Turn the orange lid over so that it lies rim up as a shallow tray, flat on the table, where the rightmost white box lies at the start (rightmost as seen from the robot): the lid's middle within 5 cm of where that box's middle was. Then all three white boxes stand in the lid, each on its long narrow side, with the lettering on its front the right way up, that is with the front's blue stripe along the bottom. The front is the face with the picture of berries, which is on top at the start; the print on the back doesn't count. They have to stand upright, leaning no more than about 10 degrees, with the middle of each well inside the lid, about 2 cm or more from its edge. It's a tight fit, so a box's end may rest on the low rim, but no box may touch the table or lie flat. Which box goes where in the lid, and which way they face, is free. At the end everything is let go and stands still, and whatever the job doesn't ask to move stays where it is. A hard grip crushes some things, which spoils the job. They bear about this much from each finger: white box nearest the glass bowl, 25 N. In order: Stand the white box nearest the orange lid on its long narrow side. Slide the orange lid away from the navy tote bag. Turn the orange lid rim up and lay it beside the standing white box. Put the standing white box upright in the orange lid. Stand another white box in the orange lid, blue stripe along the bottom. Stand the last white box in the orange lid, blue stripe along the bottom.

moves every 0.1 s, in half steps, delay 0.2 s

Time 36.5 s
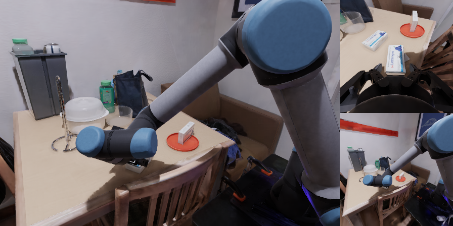C525 R475623404528571565592500460085

R503506508498500499474
R499502502500500500475
R499500502500500500490
hold
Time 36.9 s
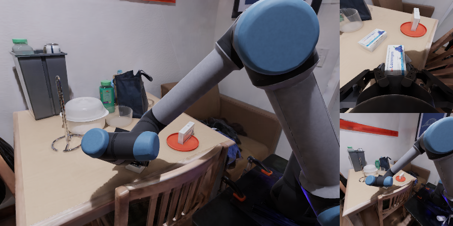C525 R477627408528571565592500460064

hold
hold
hold
R500476500
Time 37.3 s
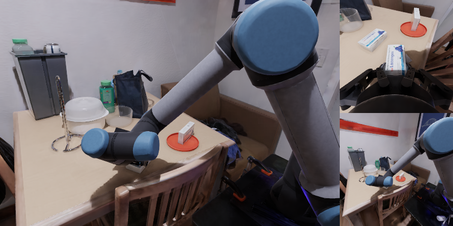C525 R477627408528571565592499460059

R502452501499502502500
R506430505488510516500
R510424511477518531500
R517432519460530552500
R523446522453536562500
